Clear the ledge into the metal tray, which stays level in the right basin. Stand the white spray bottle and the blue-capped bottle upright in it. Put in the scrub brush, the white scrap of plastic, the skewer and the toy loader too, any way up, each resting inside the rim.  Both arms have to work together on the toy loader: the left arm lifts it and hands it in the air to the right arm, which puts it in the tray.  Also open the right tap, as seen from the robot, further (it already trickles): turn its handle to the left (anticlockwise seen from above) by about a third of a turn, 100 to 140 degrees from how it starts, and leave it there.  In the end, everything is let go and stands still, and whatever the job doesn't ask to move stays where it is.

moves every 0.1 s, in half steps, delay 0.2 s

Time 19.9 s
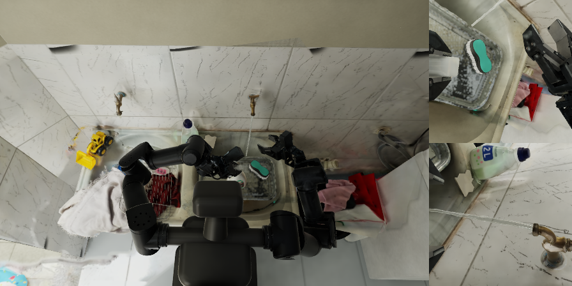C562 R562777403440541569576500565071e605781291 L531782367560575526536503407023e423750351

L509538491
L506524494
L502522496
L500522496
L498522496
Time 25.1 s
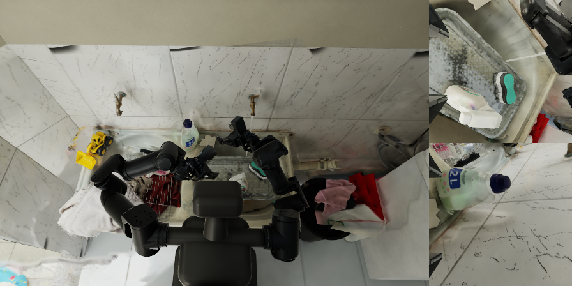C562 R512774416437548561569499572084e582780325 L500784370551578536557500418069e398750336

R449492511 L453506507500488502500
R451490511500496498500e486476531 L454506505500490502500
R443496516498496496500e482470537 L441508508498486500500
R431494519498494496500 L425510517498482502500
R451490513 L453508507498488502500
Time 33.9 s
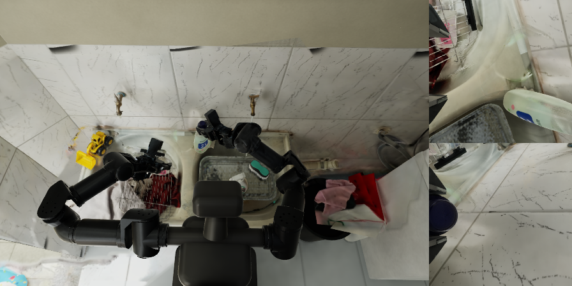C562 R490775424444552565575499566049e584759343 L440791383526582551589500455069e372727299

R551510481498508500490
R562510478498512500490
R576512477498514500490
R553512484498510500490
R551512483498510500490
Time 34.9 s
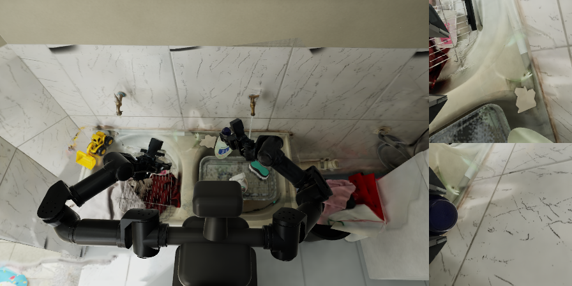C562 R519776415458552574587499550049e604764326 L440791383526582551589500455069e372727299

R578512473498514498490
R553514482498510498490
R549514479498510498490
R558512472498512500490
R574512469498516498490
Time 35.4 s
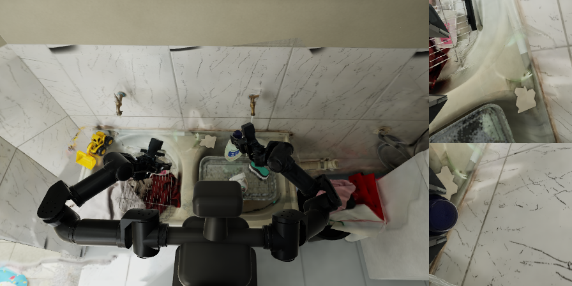C562 R532776411464551578591500542049e611764317 L440791383526582551589500455069e372727299

R554512478498510498490
R548514473498510498490
R557512464498514500490
R569514457498516498490
R548516469498510498490
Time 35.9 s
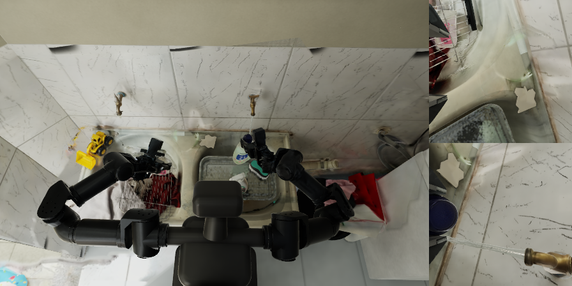C562 R546776404474551582595500531049e619761306 L440791383526582551589500455069e372727299

R543516463496510498490e521486449
R547512451498514498490e526478438
R556512442498516498490
R537518456496510498490
R524522447494510498490
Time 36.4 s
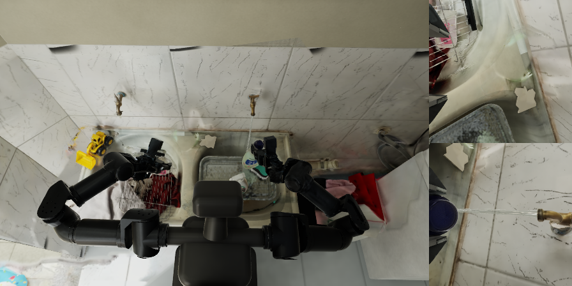C562 R558775395483549585598500519049e626755292 L440791383526582551589500455069e372727299

R521516433496514498490
R521516421496514498490
R514520445496508498490
R510528445496508500490
R510530435496512500490
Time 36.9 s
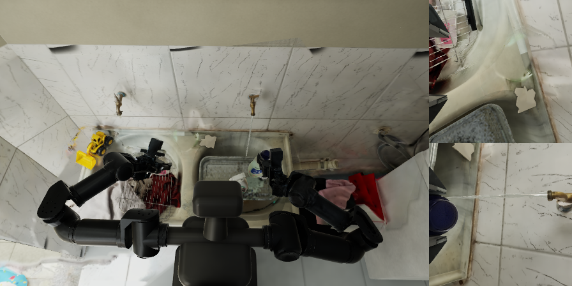C562 R563776382492550586600500509049e629750278 L440791383526582551589500455069e372727299

R509536420496512500490
R504530446496506500490
R502544464494504502490
R504552476496504500490
R502558474494504500490
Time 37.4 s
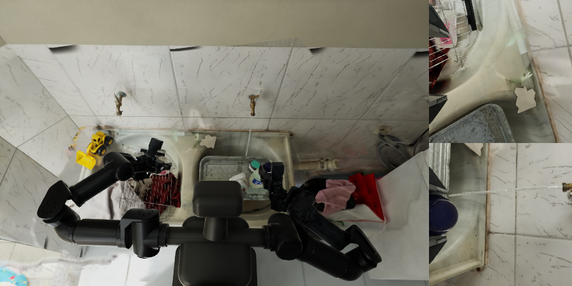C562 R565781371499549587600499501049e625754264 L440791383526582551589500455069e372727299

R498550476494502500490
R497534482
R497530488
R499528492
R500528494
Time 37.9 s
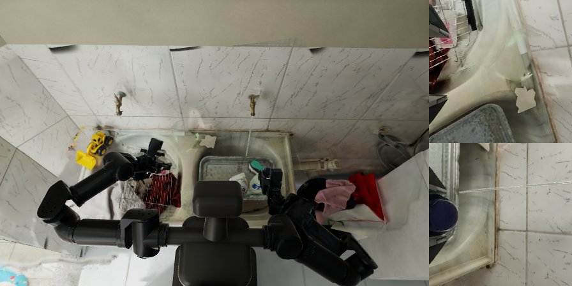C562 R565789367501550587600499499049e622756258 L440791383526582551589500455069e372727299

R498526494
R498526494
R498524494e506492502
R498524494e506492504
R499520492
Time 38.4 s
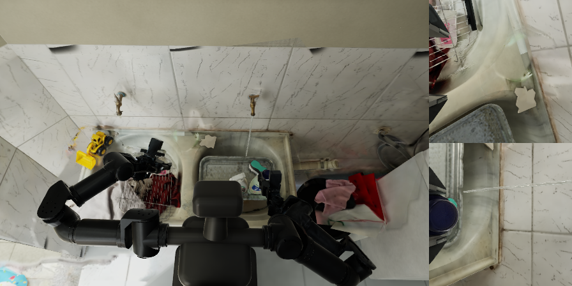C562 R566793367501550586600500499049e622757257 L440791383526582551589500455069e372727299

R499516492
R498508494
R498508496
R498508496
R498508496
R498504496
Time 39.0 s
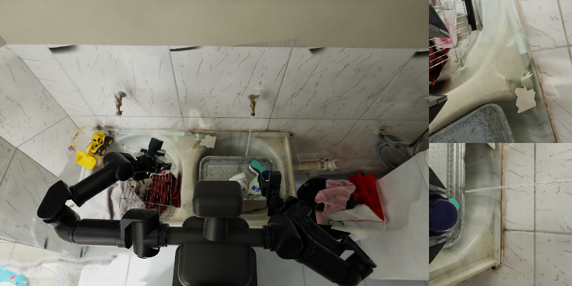C562 R566795367501551586600500499049e622756258 L440791383526582551589500455069e372727299

R498504496
R500504498
R500502498
hold
hold
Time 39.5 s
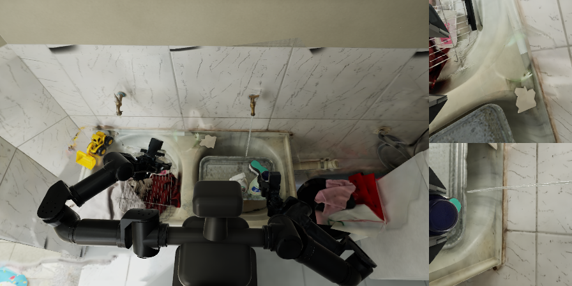C562 R565796366501551586600499499049e622756258 L440791383526582551589500455069e372727299

hold
hold
R500498502500500500531 L519512517498498502527
R500498500500500500531 L540526537498496502527
R500500500500500500527 L538516529498498498519
R500508496498500500509 L536516528498498500505
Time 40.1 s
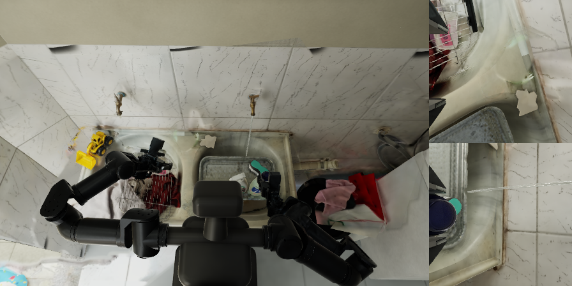C562 R565794367501550586600499499070e622756258 L443794386523583551590501457091e374732304

R500508496 L541522541498496502500
R500508496 L555528542496498500500
R499490486 L551528544496496500500
R500474474e511466487 L551528546496496500500
R500464468e511460481 L553530546496496502500
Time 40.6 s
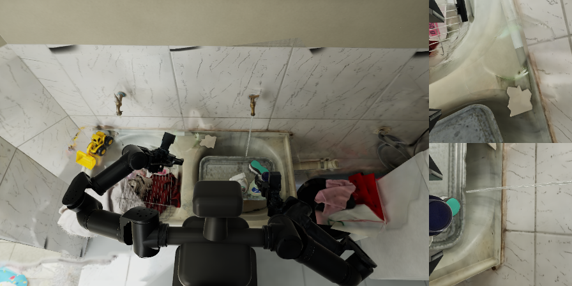C562 R565795366501551586600500499079e623754257 L453800395521584550592501460095e383746317

R499480478 L534516530
R501474484498494500500 L536516530498498500500
R503460486496488498500 L539524541498496502500
R507450486496486496500 L553532544496496502500
R509468493498492496500 L534518528
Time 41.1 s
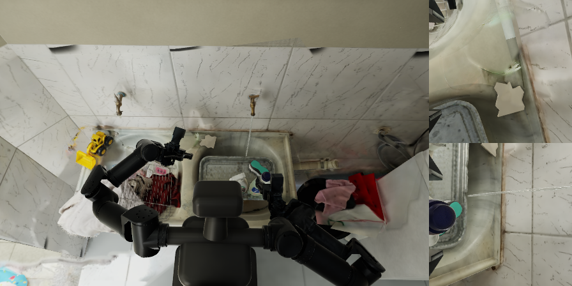C562 R565787360497553585600500504079e625748254 L463806405518586548593501463095e394754328

R511480509498490494500 L532516530498498502500
R507486520494480496500 L539524541498496504500
R514478531494478494500 L553530546496496502500e571522541
R514482525498488494500 L534518528e546516525
R512480527500486494500 L532516530498496500500
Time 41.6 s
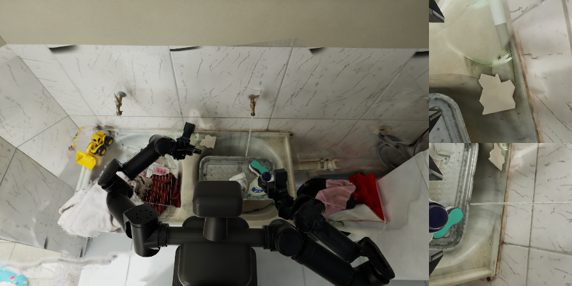C562 R566782362486558580598498519079e627741254 L473812414515587546594502466095e406758338

R506484524496480496500 L539522541498496502500
R514478533496478494500 L555528546496496502500
R510484525498486496500 L534516528
R512482527498486494500 L532516528498498502500
R508486529492476493500 L539524541498496502500
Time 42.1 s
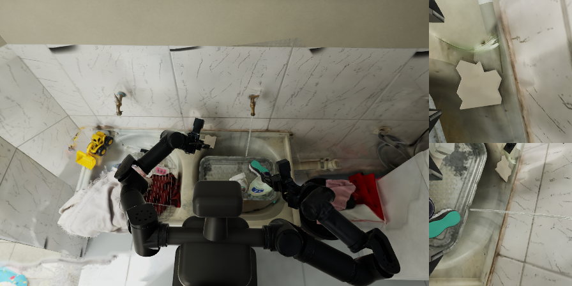C562 R568779367476561576594496533079e631737262 L483818422513589545595502469095e421759345

R512482533496478494500 L544520535
R514484535494476494500 L540518533498496502500
R512490537490470493500 L538520537
R515494545493466491500 L529512522
R513502543491466491500 L507502509
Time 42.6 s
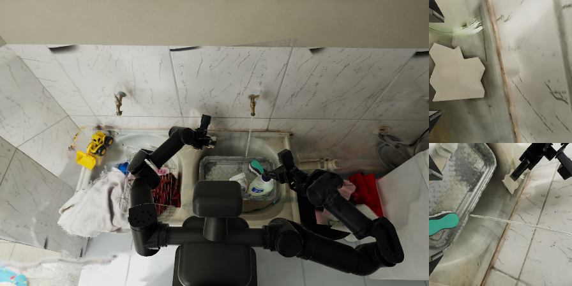C562 R569777373462568563584496554079e634731272 L492823431511590543596502472095e432757350

R513510539489466491500 L498498504
R512514535491470491500
R507512520494482496500
R505514512494486498500
R505516512494484498500
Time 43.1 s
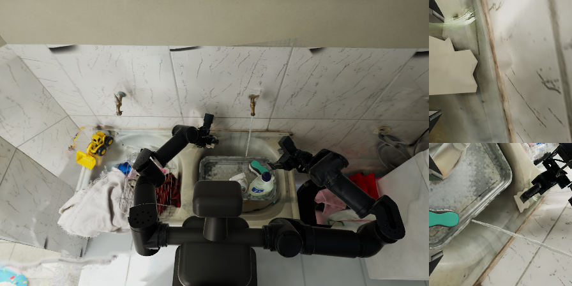C562 R572779382452575546566497575079e635723286 L493824432510590543596502472095e436756352

R505516514494486496500
R503514510496488498500
R501510508496490498500
R504512506496492498500 Le500488506
R501510508496492498500 Le500488506
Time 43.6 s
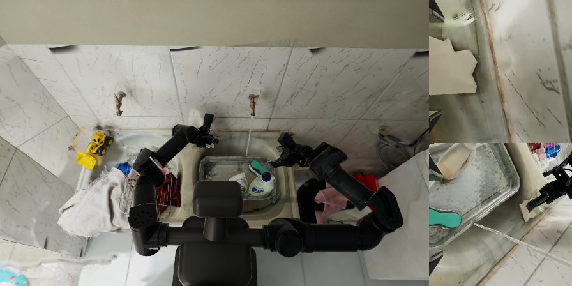C562 R573782384449577537557499582079e635721292 L493824432510590543596503472095e436756352

R502512506496492498500
R502508504498494498500
R500506502
hold
hold
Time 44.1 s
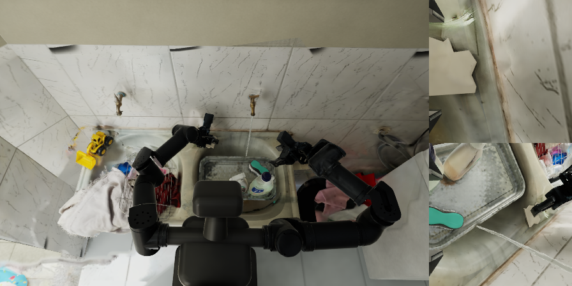C562 R573783386448579533552500585079e634719295 L493824432510589543596503472095e436755352

hold
hold
L502504502498498500500
L502510502
L500514502500498502500
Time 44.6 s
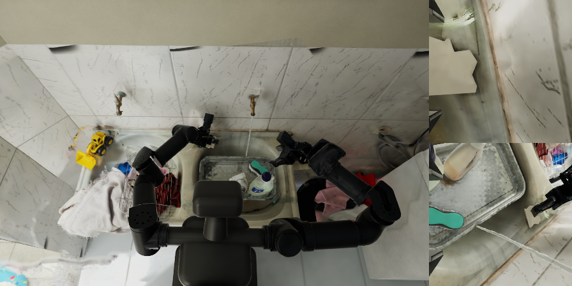C562 R573784386448579532552500585079e634719295 L493824432510590543596503473095e436755352

L498510502
L500510500
L498512504500498502500
L500516504
L500510502
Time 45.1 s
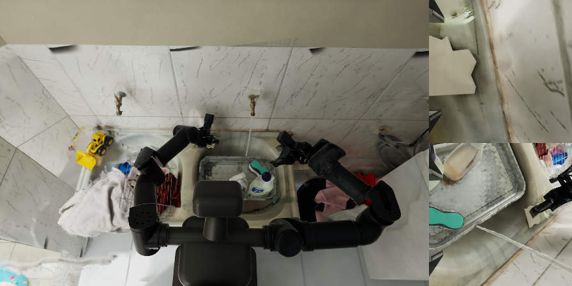C562 R573784386448579532552500585079e634719295 L493826433509590543596503474095e438755352

L500508502
L498512504500498502500
L498514504
L500508502
L500508502
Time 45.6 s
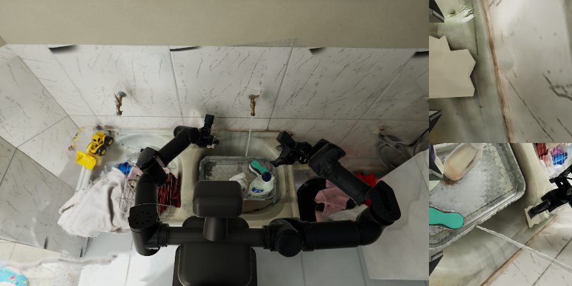C562 R573784386448579532552500585079e634719295 L493828433508590543597504475095e440755353

L500510504
L500514504
L500514504
L500512504
L500510504e506490504
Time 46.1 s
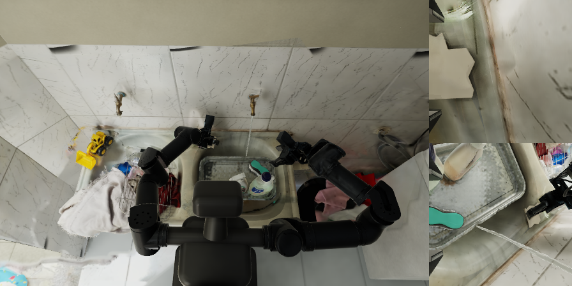C562 R573784386448579532552500585079e634719295 L493831434507590543597504475095e441755353

L500512506e506490504
L495512508
L496510504
L498506500
L498506500
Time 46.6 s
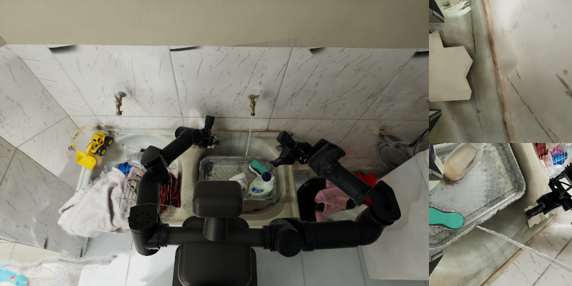C562 R573784386448579532552500585079e634719295 L493833435507590543597504475095e443754353

L498508500
L498508500
L500508498
L500508498
L500510500
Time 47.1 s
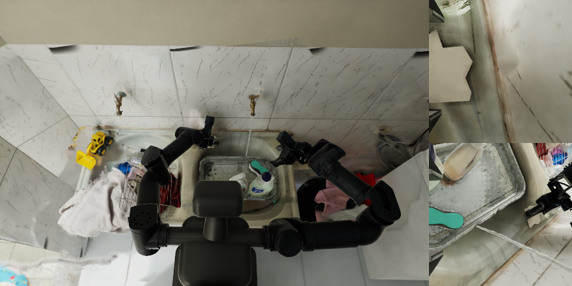C562 R573784386448579532552500585079e634719295 L493834435507590543597504475095e444754353

L498510500
L498508500
L498508498
L498508498
L498510498
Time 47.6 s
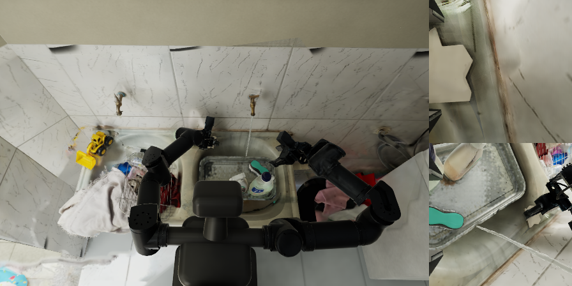C562 R573784386448579532552500585079e634719295 L493835435508590543597504475096e444754353

L500500500
L500500500
hold
hold
hold
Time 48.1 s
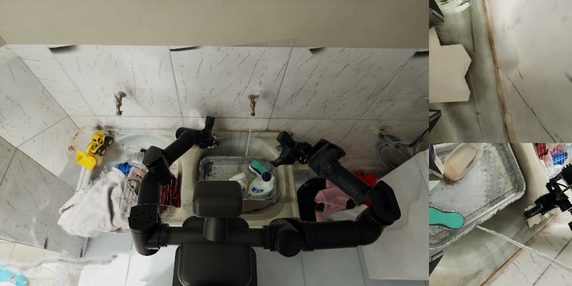C562 R573784386448579532552500585079e634719295 L493835436507590543597504475096e445754353

hold
L498498496502500500494
L498492494502500500494
L498494494500498498489
L500496496500498498489
L500498498500500500489
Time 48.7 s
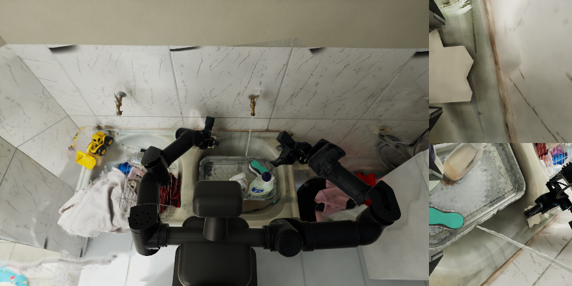C562 R573784386448579532552500585079e634719295 L493835435507590544597505475090e443755353

L502502496500500500489
L502502498500500500494
L502502498498500500494
L500490496498500500494
L500476494500500500504
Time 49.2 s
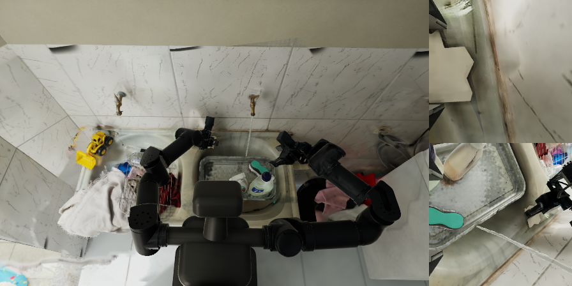C562 R573784386448579532552500585079e634719295 L493834435507589544597505476085e442755353

L505464490
L507458484
L507474490
L502490500
hold
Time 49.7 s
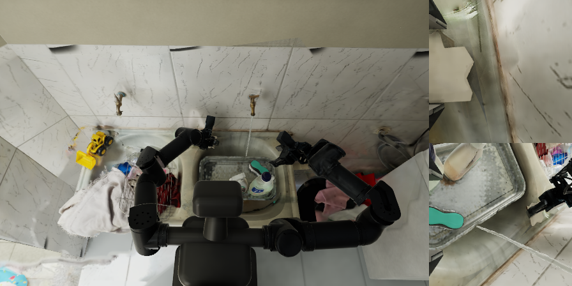C562 R573784386448579532552500585079e634719295 L494828432507590544597504475085e438755352

hold
L500496502
L500496502
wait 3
L504498472500504500490
L506500442500506498490
L511506423498508496490
L511506421498508498490
L513504431498508498490
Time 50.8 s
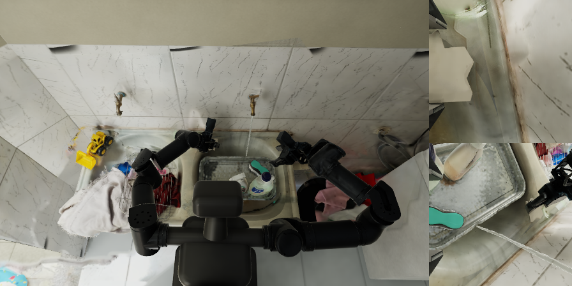C562 R573784386448579532552500585079e634719295 L495827423509589544596504472085e432758349

L513504431498508498490
L509502426498508498490
L511502423498508496490
L507504452e484526475
L507504452498504498490e488526473
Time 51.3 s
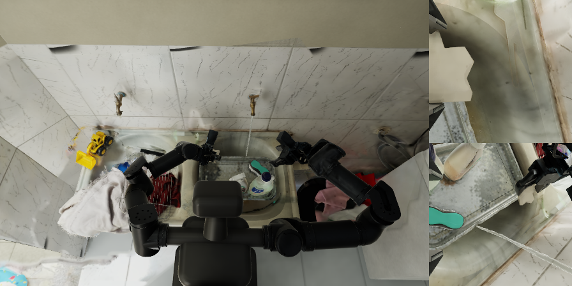C562 R573784386448579532552500585079e634719295 L497827406513589543594503466085e423765343

L508502438500506498490
L513504421498508498490
L507504450
L509504451498506498490
L508504436500506498490
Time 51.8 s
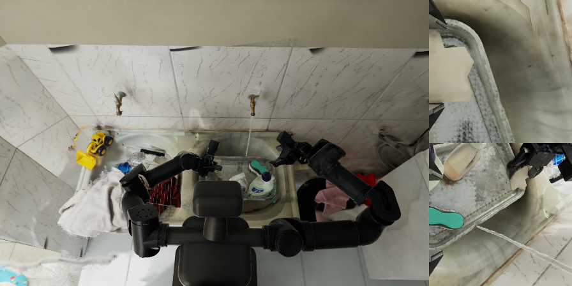C562 R573784386448579532552500585079e634719295 L499827392516589542592502461085e418770336

L511506419498508498490
L507508448498506500490
L505522454498506500490
L506534446498506500490
L509544432496506498490
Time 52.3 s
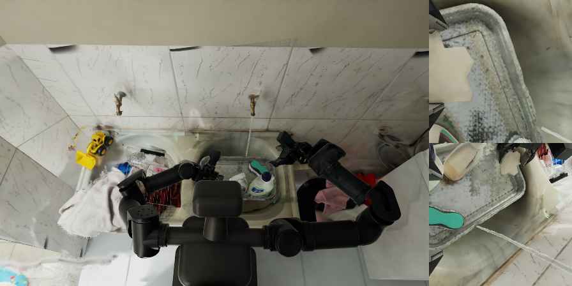C562 R573784386448579532552500585079e634719295 L501827381518589542590501457085e415773331

L507550454
L504552474
L501548484498502502490
L501540486
L501526490e505514484
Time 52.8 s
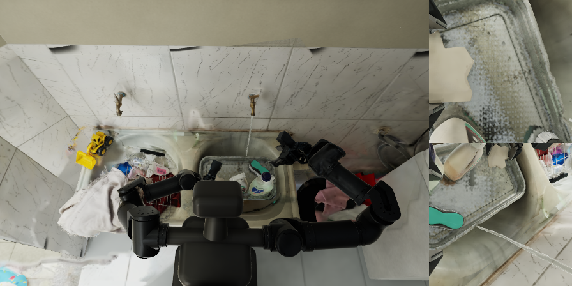C562 R573784386448579532552500585079e634719295 L502837372520589541589501455085e414777326

L500522494e505514486
L502520498
L500520498
L500518498
L500518496
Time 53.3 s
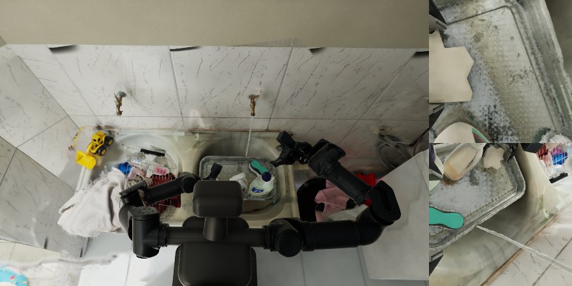C562 R573784386448579532552500585079e634719295 L502843371520589540589501454085e415779324

L500516496
L502516496
L502516496
L500510496
L500506496
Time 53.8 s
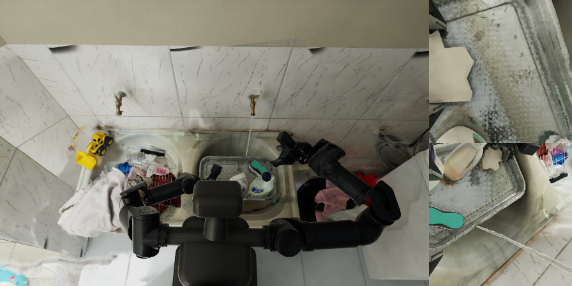C562 R573784386448579532552500585079e634719295 L502846371520589540589501454085e416780323

L500504496
L500504496
L500504498
L500504498
hold
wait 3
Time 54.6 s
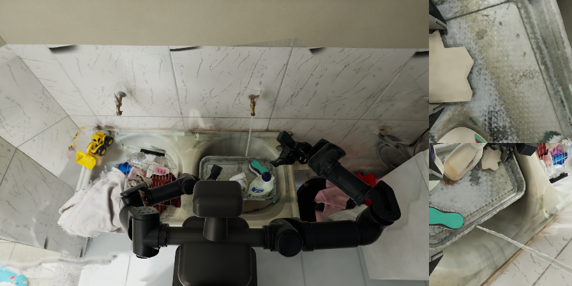C562 R573784386448579532552500585079e634719295 L502847370520589540589501454085e416780323

hold
L500500500500500500514
L502500500500500500511
L502500500500500500508
hold
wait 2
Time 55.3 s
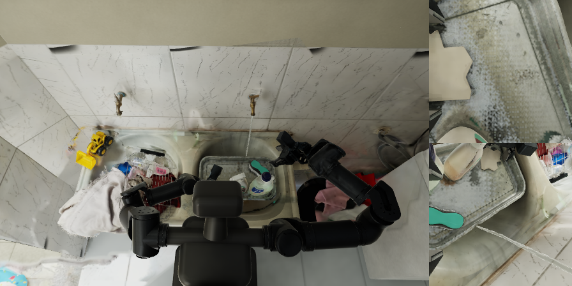C562 R573784386448579532552500585079e634719295 L502847370520589540589501454095e416780323

hold
L498472498
L496446494
L496418494
L493408489
L484424473500496498500
L475448456496492500500
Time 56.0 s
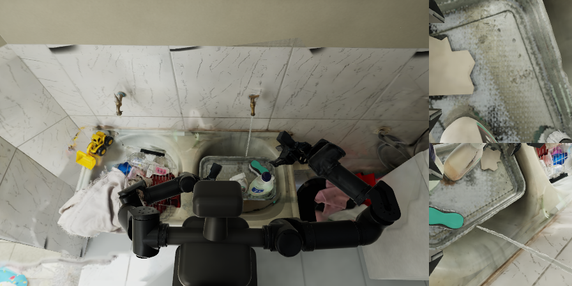C562 R573784386448579532552500585079e634719295 L501834368519590539589501454095e413778323

L475468448494492502500
L474478446496492500500
L470486438494492500500
L468492434492492501500
L470490436494490502500
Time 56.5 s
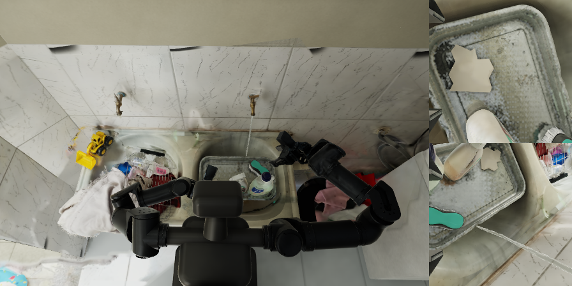C562 R573784386448579532552500585079e634719295 L495826357516591538592500461095e407777319

L466490434494490502500
L470492436492492501500e464484474
L474492446494492502500e469480482
L477494454496494502500
L481494461496496502500
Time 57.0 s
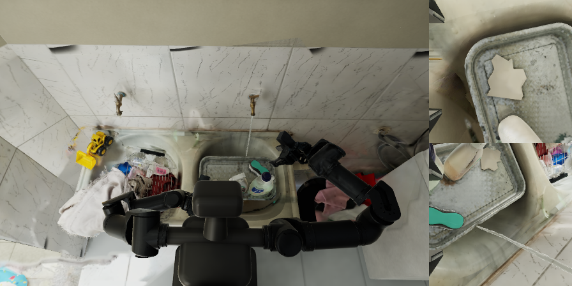C562 R573784386448579532552500585079e634719295 L486824341511594533595500470095e399775310

L484496467496496502500
L491496479
L493496485
L491496485500498500500
L491496483
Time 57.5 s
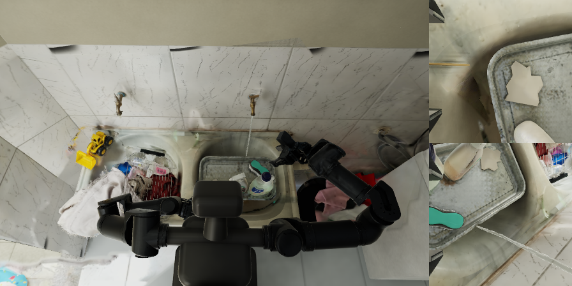C562 R573784386448579532552500585079e634719295 L483823335509595531596500473095e395772309

L493498485
L495498488498498500500
L495498486e491486509
L495496486e491484513
L495496492
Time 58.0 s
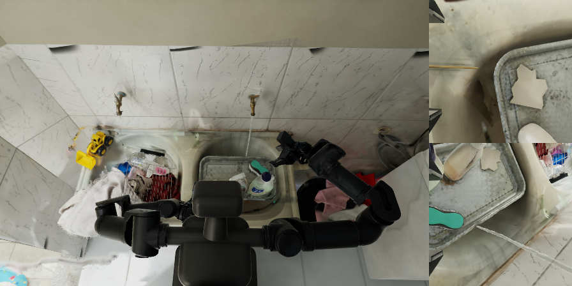C562 R573784386448579532552500585079e634719295 L481823331508595530597499475095e393770308

L498496498
hold
hold
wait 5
L500506500498500502460
L502510500498500502460
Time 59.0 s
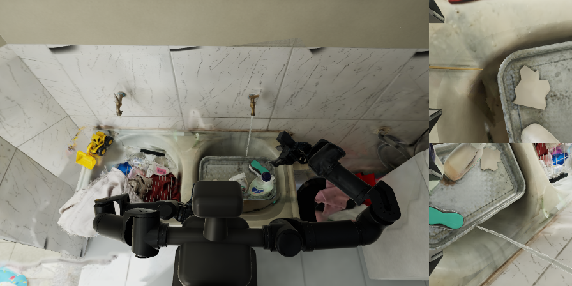C562 R573784386448579532552500585079e634719295 L481822330508595531597500475095e392769309

L500512502500500502460
L500512502500500500460
L500514502500500500471
L498514502500500502484
L500514502e501494514
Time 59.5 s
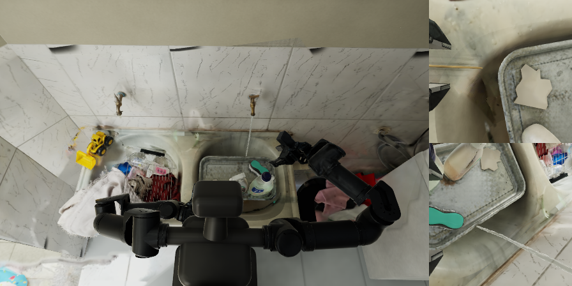C562 R573784386448579532552500585079e634719295 L481824331509595530597499475030e392769309

L502514502e501492516
L500512506
L500512504
L500514504
L500512502
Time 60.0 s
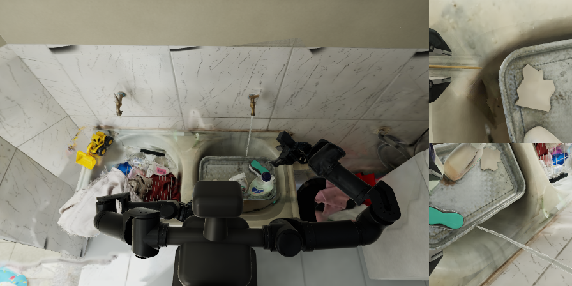C562 R573784386448579532552500585079e634719295 L481827331508595530597500475026e392768311

L500512502
L500512502
L500510502
L498508500e499494510
L500508500e499492512
